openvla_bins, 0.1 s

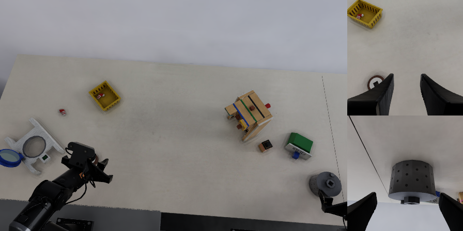R 567 275 859, 2 -36 93, -100 1 2, 95. L -245 146 810, 23 -22 95, 92 35 -15, 39. Camera 966, 0 -39 -92

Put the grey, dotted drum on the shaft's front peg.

128 128 128 128 128 128 246 128 128 128 128 128 128 96
